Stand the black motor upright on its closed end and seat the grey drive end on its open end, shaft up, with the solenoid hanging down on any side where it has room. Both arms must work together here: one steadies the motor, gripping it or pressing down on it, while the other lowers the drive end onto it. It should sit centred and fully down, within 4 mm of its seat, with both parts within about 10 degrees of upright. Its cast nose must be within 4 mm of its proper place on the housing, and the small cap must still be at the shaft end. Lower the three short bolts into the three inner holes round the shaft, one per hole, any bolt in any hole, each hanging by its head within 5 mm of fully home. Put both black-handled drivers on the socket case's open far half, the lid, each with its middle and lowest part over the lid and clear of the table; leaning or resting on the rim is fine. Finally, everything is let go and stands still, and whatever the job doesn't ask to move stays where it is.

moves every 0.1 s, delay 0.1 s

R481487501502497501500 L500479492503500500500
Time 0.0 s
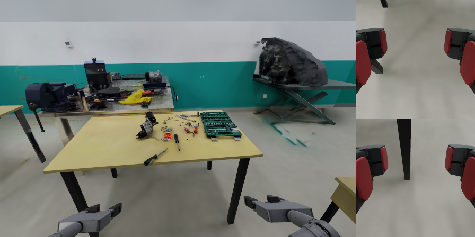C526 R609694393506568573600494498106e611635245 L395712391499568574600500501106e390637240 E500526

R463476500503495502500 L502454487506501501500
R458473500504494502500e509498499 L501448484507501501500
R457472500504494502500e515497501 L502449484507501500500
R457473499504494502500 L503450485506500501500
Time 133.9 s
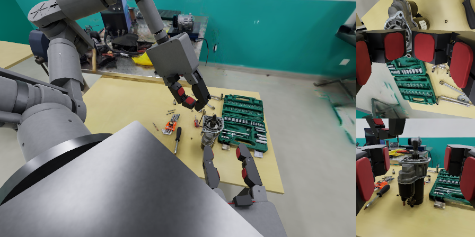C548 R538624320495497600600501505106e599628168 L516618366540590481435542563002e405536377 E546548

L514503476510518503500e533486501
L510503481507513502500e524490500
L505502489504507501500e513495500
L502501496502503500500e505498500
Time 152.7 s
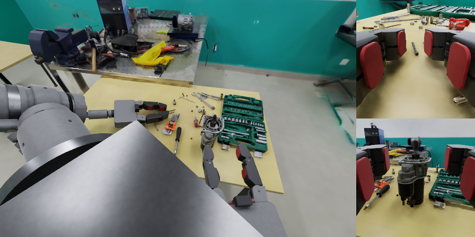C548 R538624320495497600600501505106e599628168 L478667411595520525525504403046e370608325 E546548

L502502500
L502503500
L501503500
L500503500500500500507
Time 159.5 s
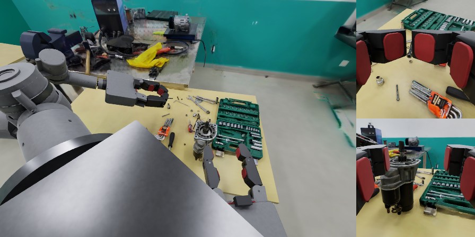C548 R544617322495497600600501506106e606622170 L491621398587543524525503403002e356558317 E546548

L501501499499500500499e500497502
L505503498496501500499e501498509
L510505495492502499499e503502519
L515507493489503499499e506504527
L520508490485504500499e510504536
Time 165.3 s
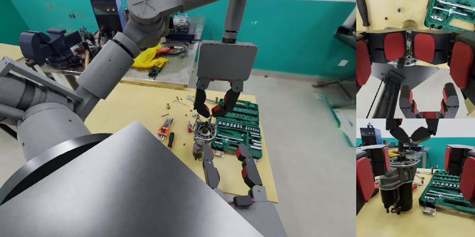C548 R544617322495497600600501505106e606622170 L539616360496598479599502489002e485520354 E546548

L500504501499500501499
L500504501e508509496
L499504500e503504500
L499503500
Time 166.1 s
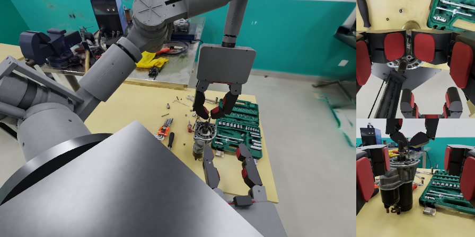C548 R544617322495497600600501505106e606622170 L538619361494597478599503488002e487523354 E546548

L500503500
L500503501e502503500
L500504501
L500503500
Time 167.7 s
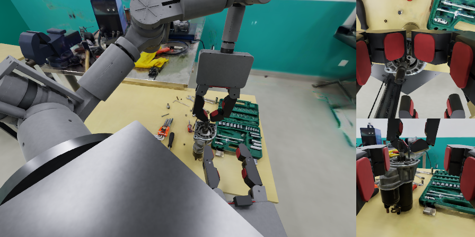C548 R544617322495497600600501505106e606622170 L538624361494597478599503488002e485523357 E546548

hold
hold
hold
hold
L497495500499500500540
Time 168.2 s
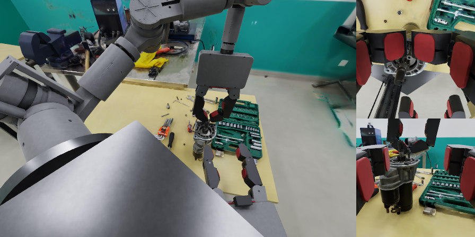C548 R544617322495497600600501505106e606622170 L538625361494597478599503488002e484523357 E546548

L493491501499500500540
L494482500501500498540
L498473500502500497523
L501469501502500496522e487481499
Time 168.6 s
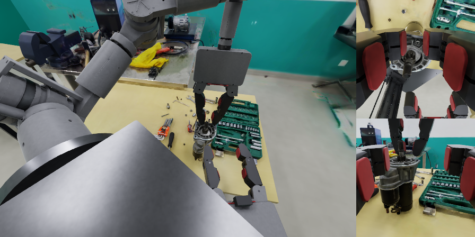C548 R544617322495497600600501506106e606622169 L536619361495598479599502488057e480519359 E546548

L501469500502500496505
L487470510505504494523
L473471519509507492518
L470469523511508490522
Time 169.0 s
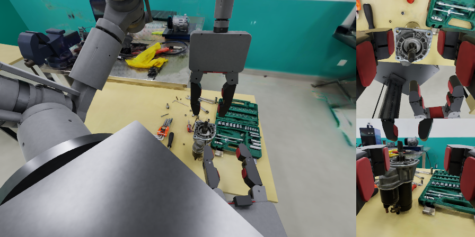C548 R544617322495497600600501505106e606622170 L532607363502599484599495484087e468509360 E546548

L471468524511508490522
L485481514507504494500
L496495504502501498500
hold
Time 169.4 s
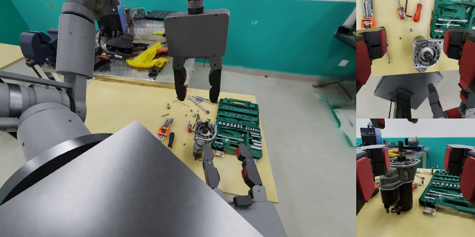C548 R544617322494497600600501506106e606622170 L523597370512599496596487475106e445501364 E546548

hold
L500500501e500500500
L500499503500501499500e497501501
L499497506500502498500e493502503
L498495510499503497500e489503505
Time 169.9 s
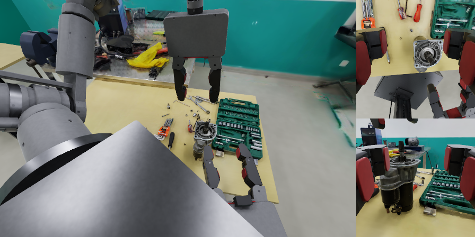C548 R544617322495497600600501505106e606622170 L523597371513599496596487474106e444502365 E546548

L497494513499504496500e485505506
L496493515500504494500e481506508
L495493518500505493500e477507508
L493492521499506493500e477509508
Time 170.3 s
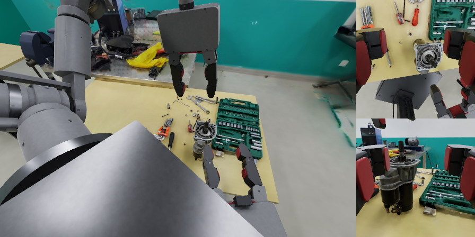C548 R544617322495497600600501505106e606622170 L521595376519598494593480468106e437504368 E546548

L491491524500507492500e475511509
L489492525501507491500e471514509
L488492527501507490500e469516508
L486493528501508490500e468518507
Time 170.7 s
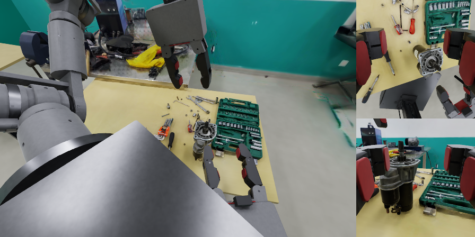C548 R544617322495497600600501505106e606622170 L517591386531595492585469459106e425509371 E546548

L483495528502508489500e466521506
L480497529503508488500e463525505
L479497530504508488500e463527503
L476500529504508488500e464529501
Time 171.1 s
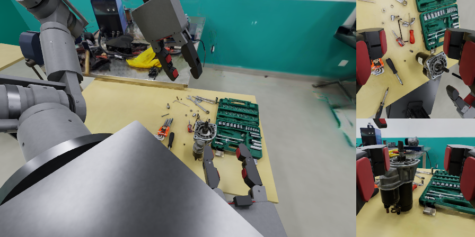C548 R544617322495497600600501505106e606622170 L509589398545589491573457447106e411519373 E546548

L474503528505508487500e464532498
L473505527506507487500e464535496
L473508525507507487500e466537493
L472512523508507487500e468539491
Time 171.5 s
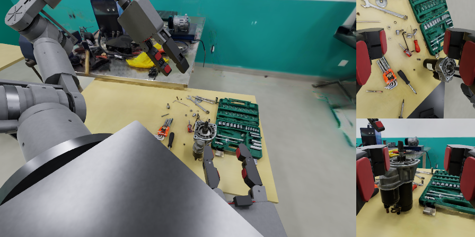C548 R544617322495497600600501505106e606622170 L498590410560580492557450435106e396533372 E546548

L471515522509506488500e470542488
L470518519509505488500e473543485
L471521516510505488500e475544483
L472523513511504488500e478544480
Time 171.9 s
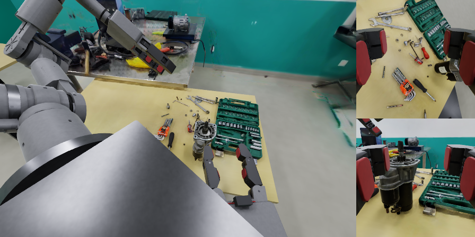C548 R544617322495497600600501505106e606622170 L486596419573568496541451423106e384550367 E546548

L474526510511504489500e483546479
L477527507511504489500e488545478
L478529504511502489500e490545475
L481531501511502490500e493544473
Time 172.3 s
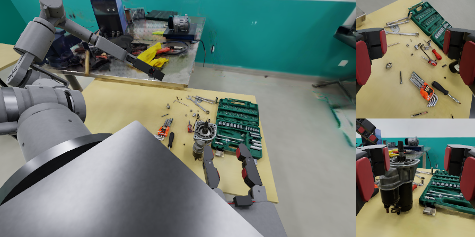C548 R544617322495497600600501505106e606622170 L475607423583555502529460413106e377569357 E546548

L483533498511502491500e497542474
L486533495511501492500e500541472
L489533493511500492500e503539470
L492533491511500493500e505536470
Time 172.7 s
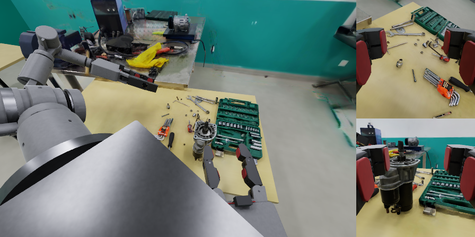C548 R544617322495497600600501505106e606622170 L468621421590543508522472407106e376586346 E546548

L495531489510500494500e508534472
L497530488510499494500e510532472
L500529487510499495500e511529472
L502527487508499496500e512525475
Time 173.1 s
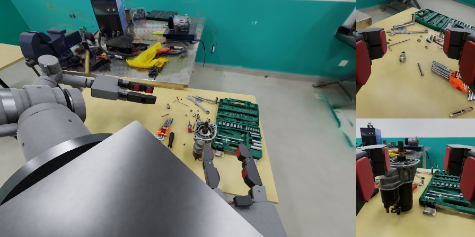C548 R544617322495497600600501506106e606622170 L466635417593533515521485403106e379600334 E546548

L503525486507499496500e513522476
L504522486508499496500e513520477
L506520486507499496500e513518478
L506517488506499497500e512514482
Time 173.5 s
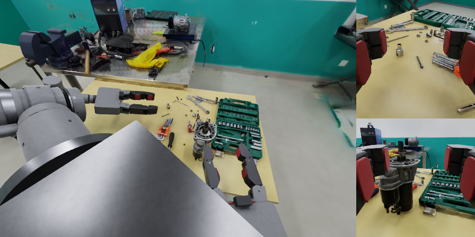C548 R544617322495497600600501505106e606622170 L468644411595526520521496402106e385609325 E546548

L505514490505499498500e511512484
L505512491504499498500e509510486
L505509492503499499500e507507488
L504507494e506505491
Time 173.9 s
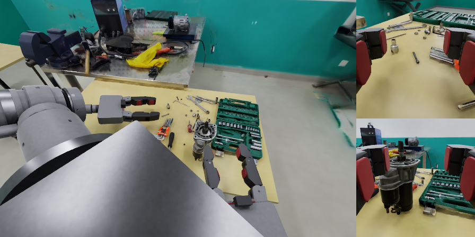C548 R544617322495497600600501505106e606622170 L470650407595521523523503403106e389614319 E546548

L502504497501499499500e503503496
L500502499e501501498
hold
hold
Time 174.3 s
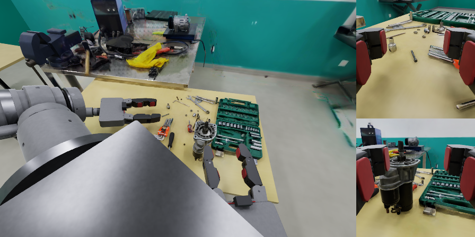C548 R544617322495497600600501505106e606622170 L471652406595520524524504403106e390615316 E546548

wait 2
L501501500500500500489
L502502501500500500489
L502503501500500500506
L503504501
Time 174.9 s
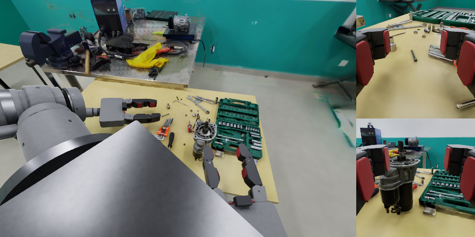C548 R544617322495497600600501505106e606622170 L471652406595520524524504403098e390615316 E546548

L503503501
L502503501
L502503501500500501505
L502503501500500501487
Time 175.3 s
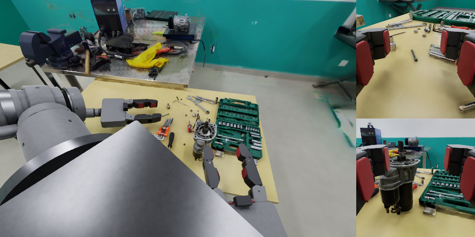C548 R544617322495497600600501505106e606622170 L472653406595520524524504403095e391616317 E546548

L502503500500499500490
L503503500500499500514
L503503501
L502503501
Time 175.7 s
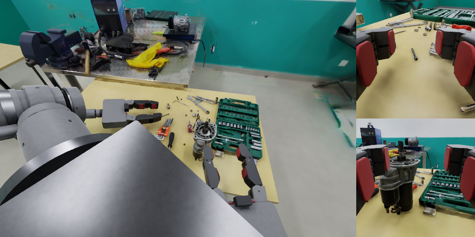C548 R544617322495497600600501505106e606622170 L473654407595521525525504403079e392617316 E546548

L502503501500500500506
L503503501
L503503501500500500490
L502503501500500500495
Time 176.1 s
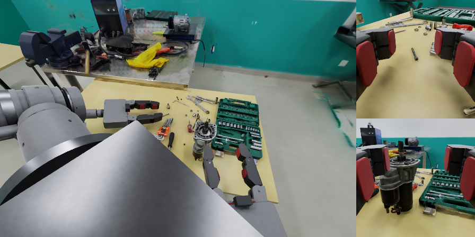C548 R544617322495497600600501505106e606622170 L474655407595521525525504403066e392617316 E546548

L502503501500500500518
L503503500
L503503501
L502504501500499500506
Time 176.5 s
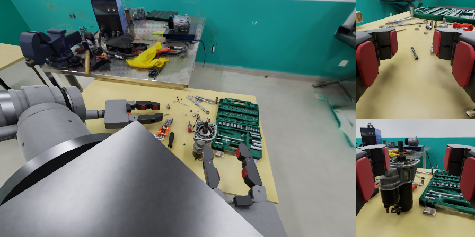C548 R544617322495497600600501505106e606622170 L475656407595521525525504403074e393617317 E546548

L502503501
L502503500500500500490
L502503501
L503503501500500500515
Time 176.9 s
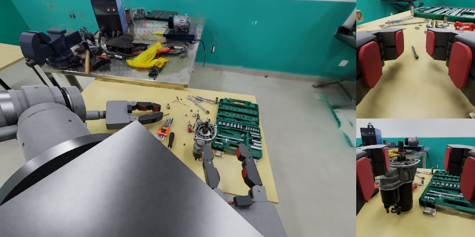C548 R544617322495497600600501505106e606622170 L476658408594520526526504403056e394618316 E546548

L503503500
L502503501500499500505
L503503501500499500506
L503503500
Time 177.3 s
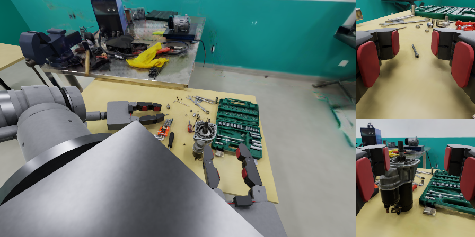C548 R544617322495497600600501505106e606622170 L477659408594520527526504404064e395618316 E546548

L502503500500500500491
L502503501500500500495
L503503501500500500515
L503503501
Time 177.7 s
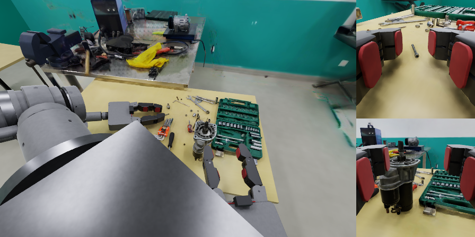C548 R544617322495497600600501505106e606622170 L478660408594520527526504404049e395619316 E546548

L502503501500500500506
L502503501500500500507
L502503501
L502503500
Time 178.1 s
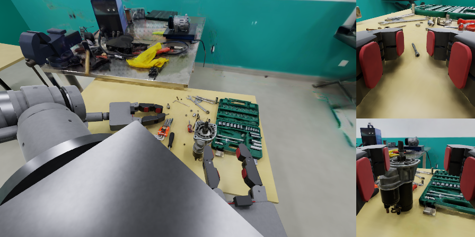C548 R544617322495497600600501505106e606622170 L479661409594520527526504404045e396619317 E546548

L502504500500499500508
L501504500
L501504500
L500504500500500500507
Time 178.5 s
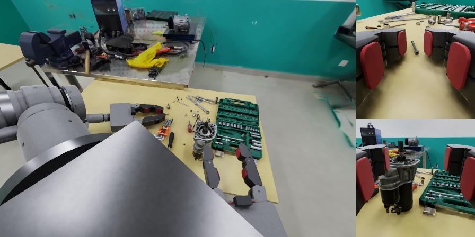C548 R544617322495497600600501505106e606622170 L479663409594520527527504404044e397619316 E546548

L500504500500500500506
L500503500
L500504500
L500504500
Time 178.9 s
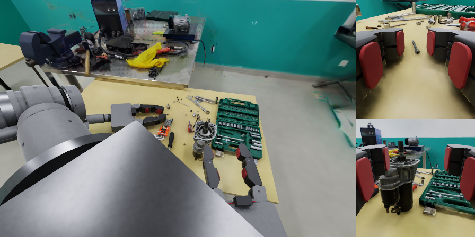C548 R544617322495497600600501505106e606622170 L479663409594519528527504404049e397620317 E546548

L500505500
L500505500
L500505500
L500500500
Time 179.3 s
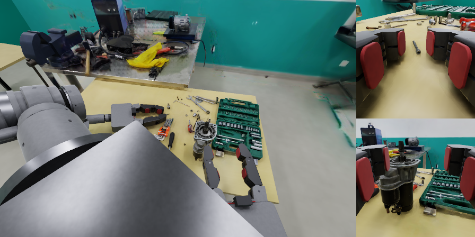C548 R544617322495497600600501506106e606622170 L480663409594518528527504404047e398620318 E546548

L500500500
L500502500
L499500500
L499500499
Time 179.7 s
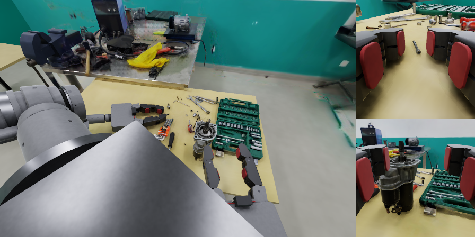C548 R544617322495497600600501505106e606622170 L480663410594519528527504404048e397620318 E546548

L500500499
hold
hold
hold
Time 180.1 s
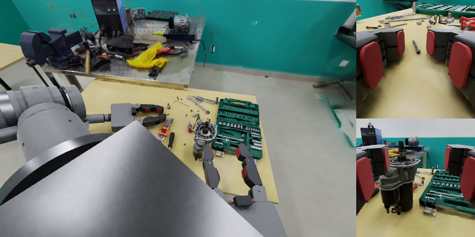C548 R544617322495497600600501505106e606622170 L480663409594519528527504404048e397620317 E546548

L500500499
L500499498
L500499497
L500499497
L500501499500500499460
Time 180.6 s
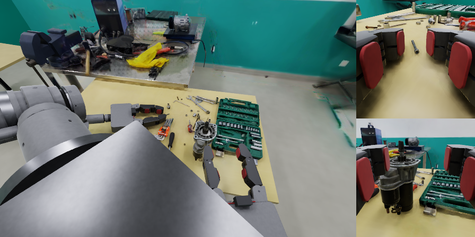C548 R544617322495497600600501505106e606622170 L479663409594520528527504404048e397620316 E546548

L500503500500500499460
L500501500500500500496
hold
L500500500
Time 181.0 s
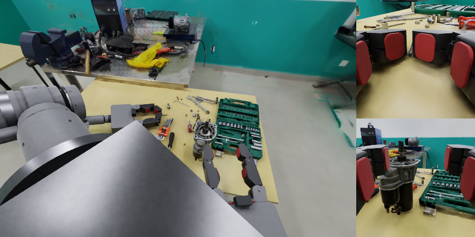C548 R544617322495497600600501505106e606622170 L480664408594519528527505404002e398620316 E546548

L500501500
hold
hold
hold
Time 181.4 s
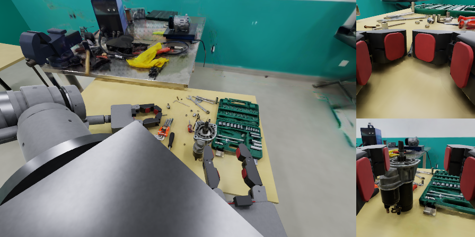C548 R544617322495497600600501505106e606622170 L480664408594519528527505404002e398620316 E546548

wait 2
R499500498 L500494500
R499500497 L500488500
R498500496 L500486500
R499500496 L500486500
R499500497 L500487500501501501499
